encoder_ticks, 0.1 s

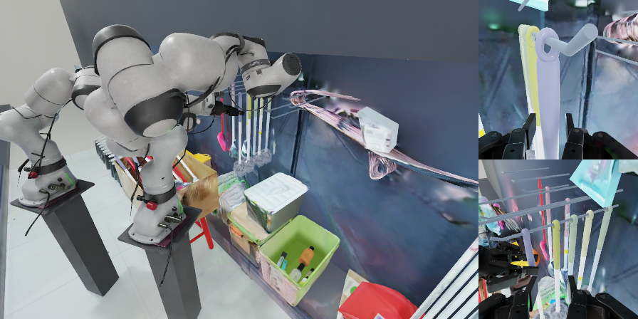R joints 26 -52 -67 -137 14 135 -81, 444 -575 1171, 75 45 -48, 51 -86 0, 39. L joints -74 54 25 -80 -11 205 -13, 528 -458 1065, 64 -73 -25, -75 -66 0, 38. Camera -527 -805 1408, 82 28 -50, 32 -95 0
2346,1459,1283,494,2212,3588,1130,39,1210,2662,2328,1134,1928,4378,1905,38

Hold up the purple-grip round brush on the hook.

2346,1459,1283,494,2212,3588,1130,40,1214,2667,2323,1142,1927,4379,1904,1
